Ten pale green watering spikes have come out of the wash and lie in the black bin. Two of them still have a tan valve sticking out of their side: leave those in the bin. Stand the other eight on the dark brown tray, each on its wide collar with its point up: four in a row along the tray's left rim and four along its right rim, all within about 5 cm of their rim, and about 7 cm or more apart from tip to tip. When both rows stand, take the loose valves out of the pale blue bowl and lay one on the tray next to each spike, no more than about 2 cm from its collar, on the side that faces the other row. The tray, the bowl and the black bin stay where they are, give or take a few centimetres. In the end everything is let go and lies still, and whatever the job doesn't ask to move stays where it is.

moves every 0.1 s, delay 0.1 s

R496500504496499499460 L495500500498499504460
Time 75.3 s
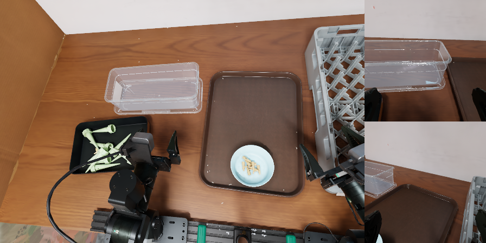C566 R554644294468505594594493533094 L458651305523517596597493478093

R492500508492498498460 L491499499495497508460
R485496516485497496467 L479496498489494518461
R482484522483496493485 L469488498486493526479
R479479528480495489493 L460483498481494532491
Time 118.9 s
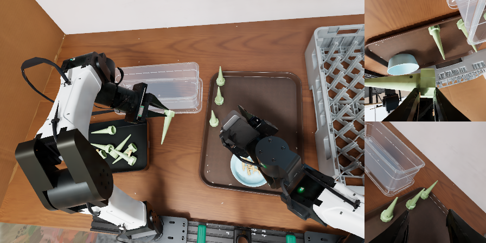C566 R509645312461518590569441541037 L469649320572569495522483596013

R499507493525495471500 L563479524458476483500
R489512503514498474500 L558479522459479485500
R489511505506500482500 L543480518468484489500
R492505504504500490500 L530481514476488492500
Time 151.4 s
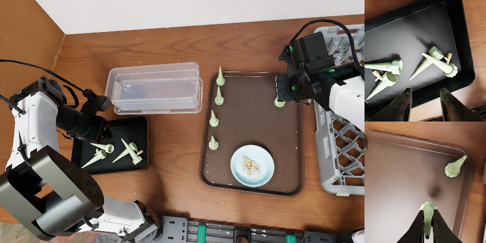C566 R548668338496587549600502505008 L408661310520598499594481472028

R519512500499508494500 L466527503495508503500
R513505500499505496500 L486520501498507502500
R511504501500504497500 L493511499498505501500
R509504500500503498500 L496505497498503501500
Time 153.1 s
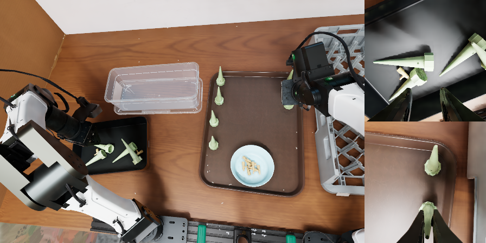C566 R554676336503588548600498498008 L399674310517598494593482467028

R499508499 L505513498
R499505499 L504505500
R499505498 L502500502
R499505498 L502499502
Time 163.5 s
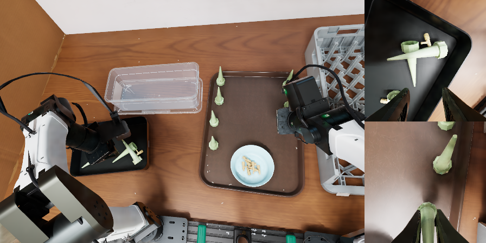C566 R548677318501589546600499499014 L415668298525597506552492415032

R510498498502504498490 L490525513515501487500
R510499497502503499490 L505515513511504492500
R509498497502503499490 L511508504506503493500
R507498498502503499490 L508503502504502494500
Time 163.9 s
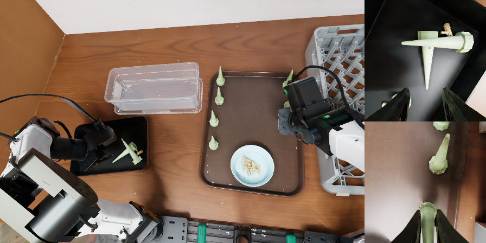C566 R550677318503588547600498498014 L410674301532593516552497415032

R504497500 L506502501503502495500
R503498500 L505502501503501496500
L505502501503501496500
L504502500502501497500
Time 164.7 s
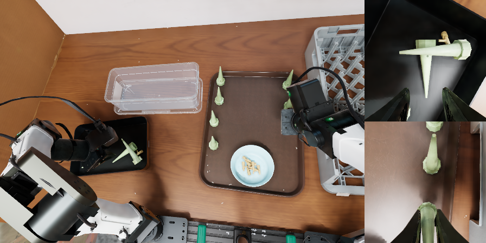C566 R551677318505588548600497496014 L412674302536591519550498414032

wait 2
R499507498 L503509501500499500500
R498515496500499500490 L507518503500498501500
R498518494 L512526505
R498517494 L516529506498498499500
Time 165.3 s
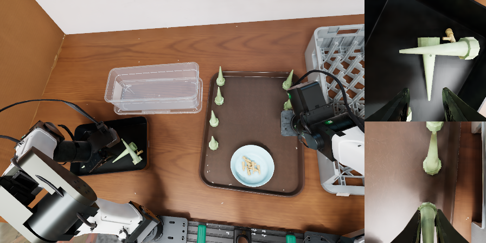C566 R551679318504587550600498495014 L412679303534592521551501414032

R498515496 L517528506497498498500
R498515497 L516525505497498497500
R498514497497499498490 L512518505498498498500
R499512496497499498490 L510513504498498498500
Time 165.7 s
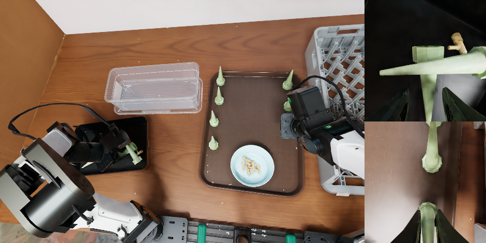C566 R551681317504586550600498495014 L416689304534592520551500414032

R498509497497499498490 L508506503
R498508497497499499490 L506502502
R498507498 L505502501
R497507498 L505502501
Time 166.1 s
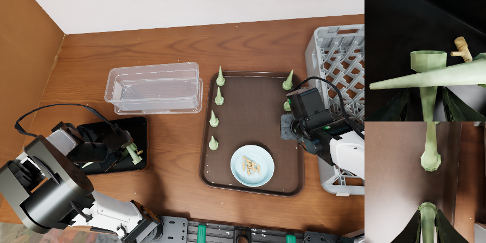C566 R551682317505587550600498495014 L417690305535591521552500414032

R497506498498499499526 L505502501498499499478
R497503499499499499526 L505502501498500499478
R498501500500499500517 L503502501499500500490
L502502501499500501495
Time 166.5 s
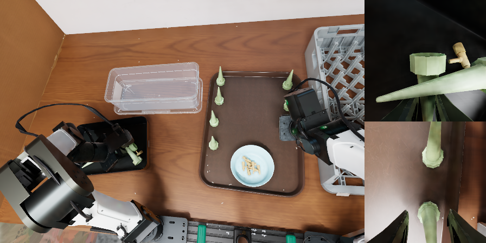C566 R551683316505587548600497496039 L417690305536591520552499415015

L502502501499500500495
L501502501499500501495
R500491500 L494501499499500501505
R500481500 L486500498
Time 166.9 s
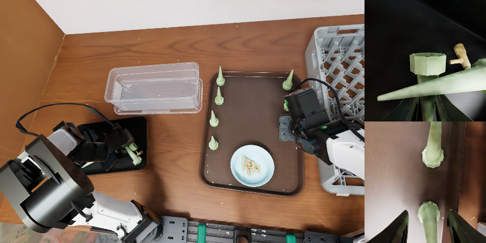C566 R551684316505588548600497496039 L418690305536591520553499415015

R499464502 L478500497
R497445510505500501500 L471499497
R492435511509498502500 L469493496500502504500
R489436507509497502500 L471486495500503505500
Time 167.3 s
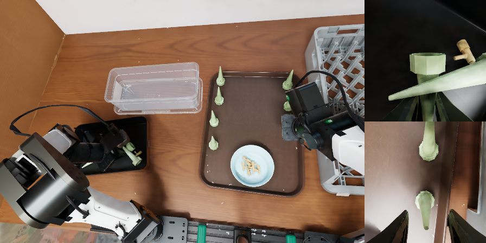C566 R551674314506590544600495497039 L413690304538590521554496416015

R482450499514489501500 L478473498500503505500
R476461495519481501500 L483463502501503505500
R472472486520476500500 L491447504502502506500
R472483477518474497500 L495433505504501507500
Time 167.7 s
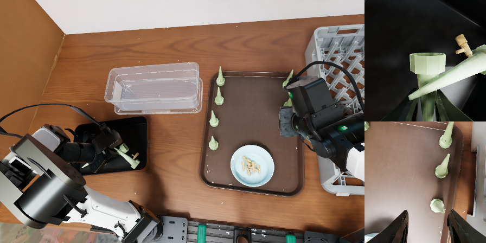C566 R544660314496580560599497510039 L412682302542589516552490415015

R469487476518473496500 L509433506499488504500
R468488476519473496500 L521442506493474500500
R468489476520473496491 L539450504486464494500
R468490476521474496491 L547452504483457492500
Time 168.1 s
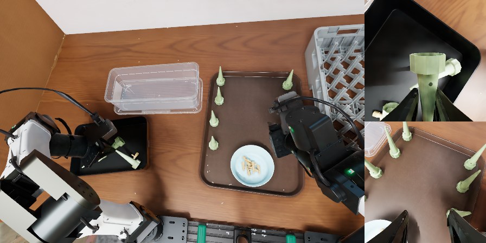C566 R531655307478565573593491536034 L420665302541590515564483425015

R468491476521475496500 L552452504481454491500
R467493476522476496500 L556453504480452490500
R467494476523477496500 L559457504479451489500
R467496476523478496500 L562460504478450488500
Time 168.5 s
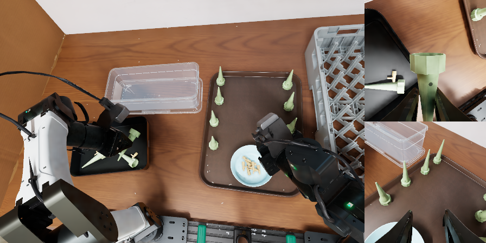C566 R518651300456544578581480556030 L439654301544589511584463460015

R468497477524479496500 L561465502475450488500
R467499477525480496500 L559468501474450488500
R467500480521483496500 L559472500472450489500
R469501483518486495500 L560473500471451490500
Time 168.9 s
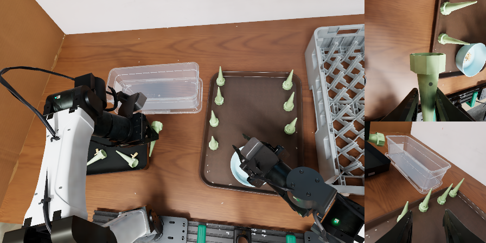C566 R505647293438521576568466565030 L461648300549587505586450508015

R475495492512491495500 L558475501471453491500
R480493497506496495500 L557476502471455492500
R487490501504498497500 L543480502476463494500
R492485503504500500500 L531485503481470496500
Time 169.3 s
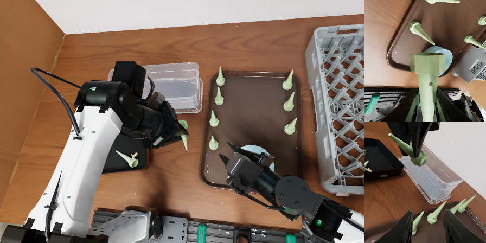C566 R498648291433518572561458567030 L480643299554584500572454552015

R496488503503500500500 L515488504489479498500
R497490502 L507488505495487499500
R497489502503500501500 L502488505499493500500
R497488502503500501500 L502488505502496500500
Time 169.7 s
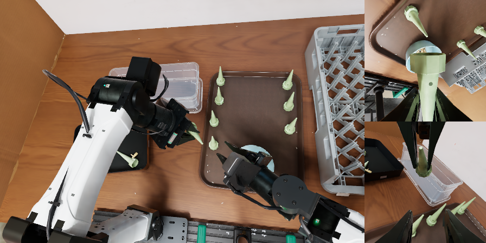C566 R497647291434518573561457567030 L483643298555584499562460568015

R497490501 L501489504503498500500
R498493500 L501490504503499500500
R500497500 L500491503503499500500
L500494501
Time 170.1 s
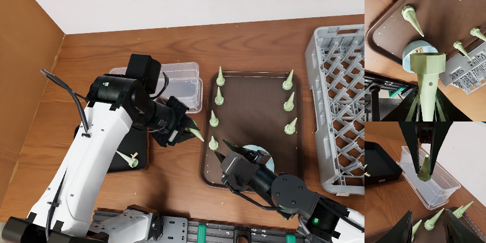C566 R497645291433516573561456566030 L484641300555583501560459569015

L499497500
L499498499
L498498500
L498499500
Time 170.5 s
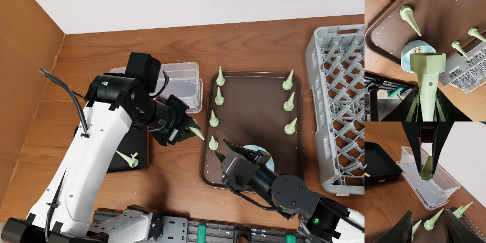C566 R497645291433516573561456566030 L484641300556583501560459569015

hold
hold
hold
hold
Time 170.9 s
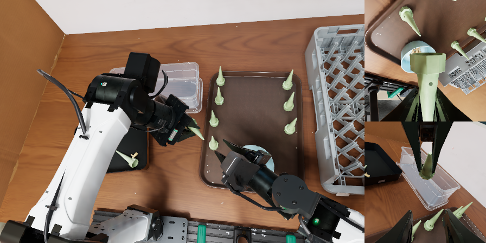C566 R497645291433516573561456566030 L484640300555583502560458568015

R490492504500498501500
R481484508499497501500
R471476511499497501500
R468475510499497500500
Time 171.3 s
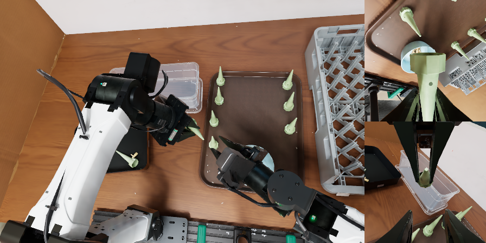C566 R492639294433515573561456566030 L484640300555583502560458568015

R474482507
R480488503
R488498500
R493503499
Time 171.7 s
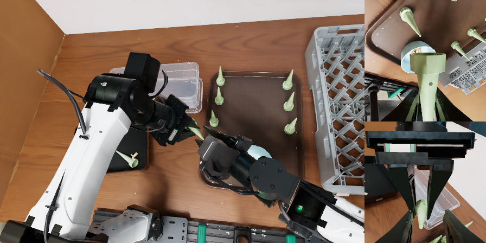C566 R486633296432515572560456566030 L484640300555583502560458568015

R495505499
R496505499
R496505499499499500475
R496505499499499500475
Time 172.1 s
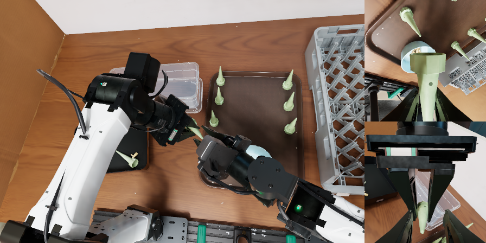C566 R485633296432515571560456567015 L484640300555583502560458568015

R496504499499499500491
R499502501
hold
hold
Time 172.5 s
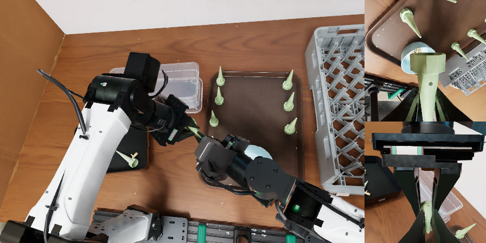C566 R485634296431515571559456567006 L484641300554584503560459568015

L501499499500501499529
L502499499500501499529
L502499499500501499515
R501498500
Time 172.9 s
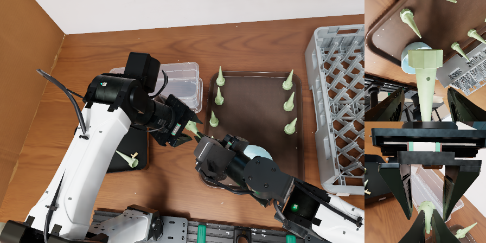C566 R484635296431516571559456568006 L484640300555584503560458568043

R501498500
R501498500
R512503496499501500500 L490487498
R524508493498502499500 L480473497
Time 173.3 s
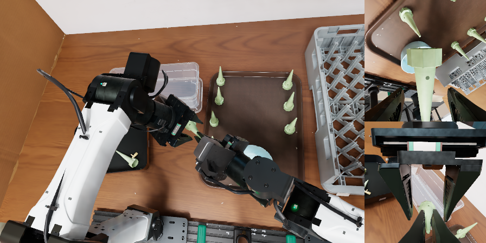C566 R485634296431516571559457568006 L483640298555584500561461569043

R547518495487510495500 L477470498511508506500
R563528500475517490500 L479476499521518512500
R572525508469524493500 L477488491525524519500
R570514513470529498500 L473493489528527524500
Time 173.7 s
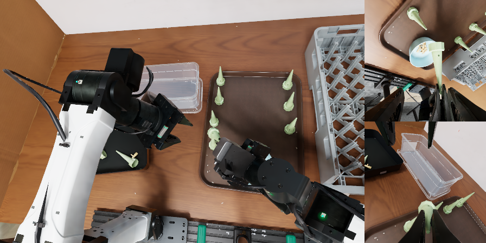C566 R504646293446544572562464569006 L477631295549587505571457556043

R564506514471531502500 L470498485529528527500
R561509513471532503500 L467502484529527528500
R556517511472532504500 L466509484528526530500
R550525508472530505500 L468513488527525531500
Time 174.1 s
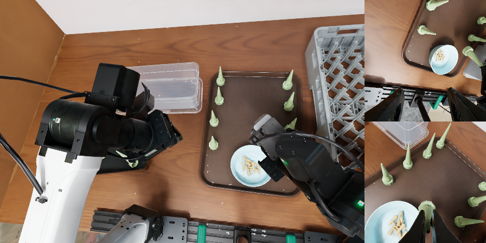C566 R528651298476570567584480551006 L470629287534592521591462519043

R545539506475526505500 L469513492527523531500
R542546504478522505500 L469513493526521530500
R531543500483515505500 L472511497522515526500
R522543494485510503500 L475509501518510521500
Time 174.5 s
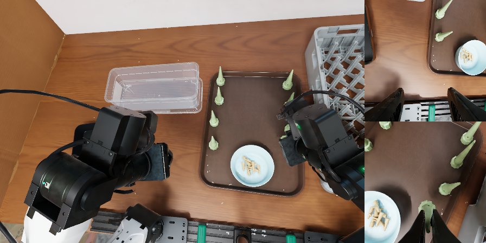C566 R544662301491583554596492527006 L464631281521589541597483485043

R509530492490504503500 L482506506511504515500
R503519492494501502500 L487505507506500511500
R501512493496500501500 L492504508503499508500
R502512493496499501500 L494504507502498506500
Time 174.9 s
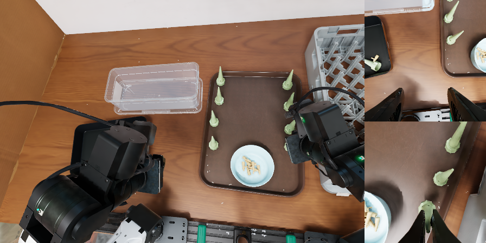C566 R546667301492586550597496523006 L461631280516587547598494480043

R502512493496499500500 L495504506502498505500
R502512493496499500500 L496504506501498505500
R501509494 L497503505501498503500
R501505496 L498502504
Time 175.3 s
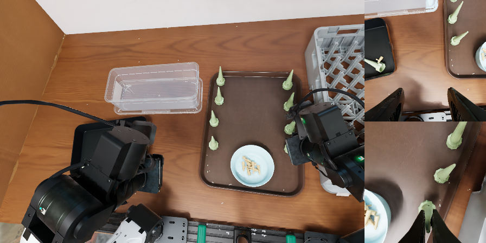C566 R546669300491587548597497524006 L460632281512586549598497480043

R500503498 L499502502
R501502499
hold
hold
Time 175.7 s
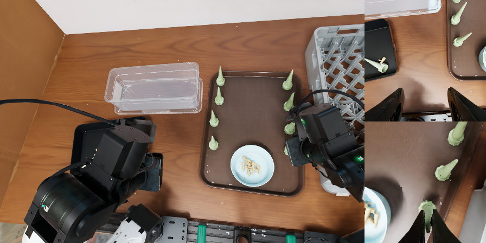C566 R546670299491588547597497523006 L460632282511587549598498481043

hold
hold
R500509496
R500517492500499501500
R499518493
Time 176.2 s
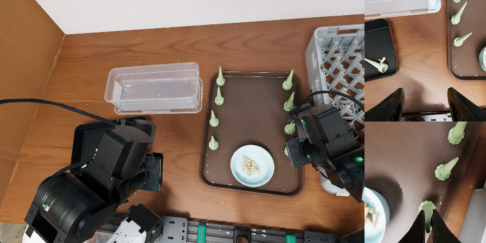C566 R547673298491588547597497524006 L460632282511587549598498481043

R498512496
R498506498
R499506495
R500506495
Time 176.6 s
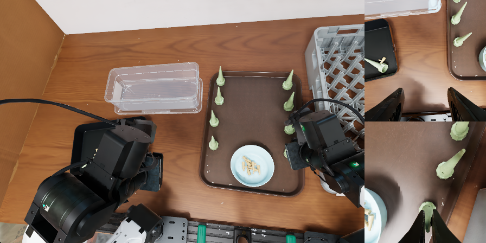C566 R547674299490587549597498524007 L460632282511587549598498481043

R500506495
R500506495498500499526
R500506495498500499526
R500502498499500500514
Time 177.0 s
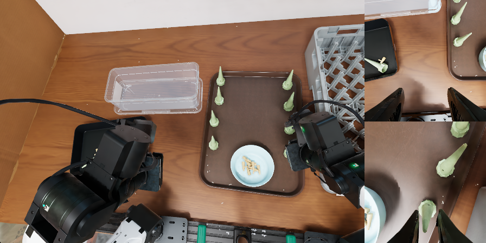C566 R547677297490588547597498524031 L460632282511587549598498481043

R499497501
R499497501
R499497501
R499480502
R498463502
R486436504500500502500
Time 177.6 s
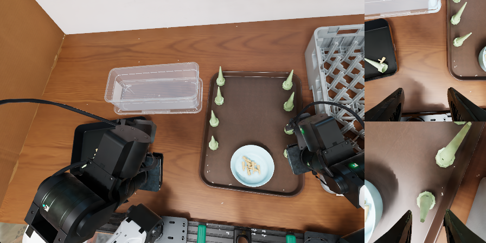C566 R548675294493591541597497524032 L460632282511587549598498481043

R474419505498501504500
R459422499490503504500
R450435494483506504500
R446481490479508501487
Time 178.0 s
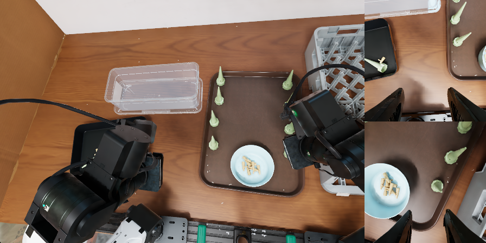C566 R538652290493596526596499528032 L460632282511587549598498481043

R445520489478511499487
R454551485477512494493
R461561485479512492500
R473553490488510495500
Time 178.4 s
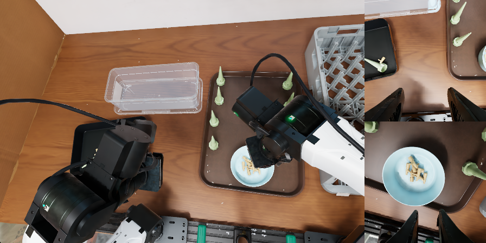C566 R523665285502600500597498522019 L460632282511587549598498481043

R482546495495508499500
R494528496498506500500
R499514496498504499500
R499505499
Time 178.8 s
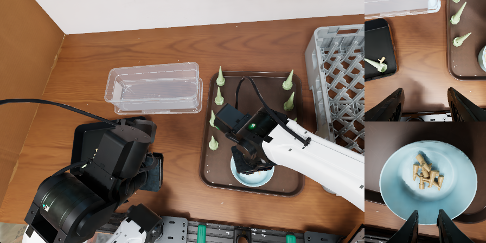C566 R519676283503600496599498517019 L460632282511587549598498481043

R498504500
R498504500
R498504500
R499503500
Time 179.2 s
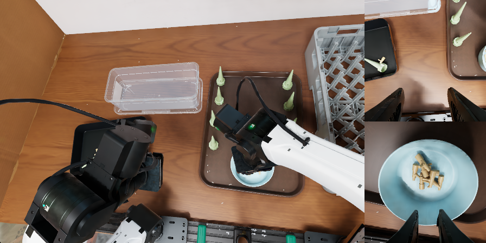C566 R518676284503600496599497516019 L460632282511587549598498481043

hold
hold
hold
R499502503504495502500
R498504507507491504500
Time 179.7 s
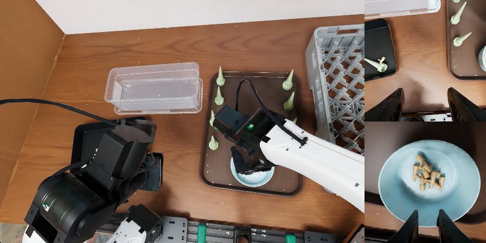C566 R518677284502600497599498515019 L460632282511587549598498481043

R497505512514482506500
R496503517521475508500
R498504518522475505500
R501508517519478501500
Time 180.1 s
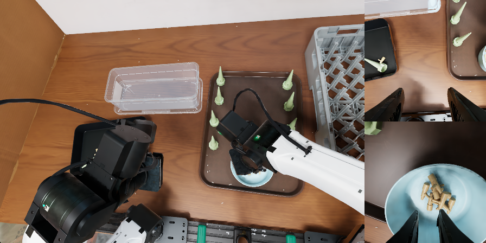C566 R514682289490599513595505532019 L460632282511587549598498481043

R502516514512485498500
R502521512507491497500
R503515509504495496500
R507509504502497495500
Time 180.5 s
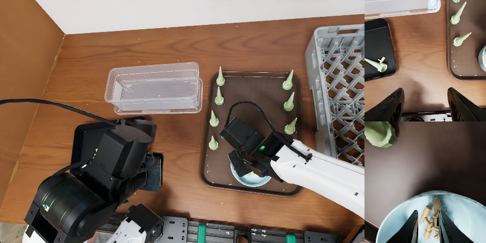C566 R513689292487597520590503543019 L460632282511587549598498481043

R506501505503498497500
R504498505503498498500
R505498505503498498500
R505498505503499498500
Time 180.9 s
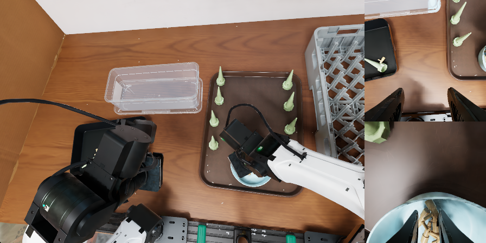C566 R513689292488597520590502544019 L460632282511587549598498481043

R504498504503499498500
R502497503
R500503504
R498510505
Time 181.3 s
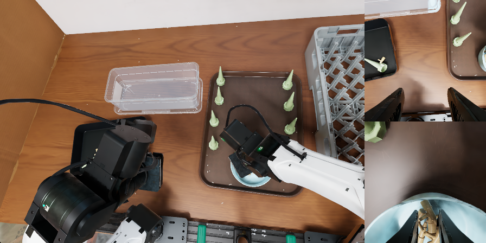C566 R514689293489597522589499545019 L460632282511587549598498481043

R498513503
R501516500
R502512499
R501507500
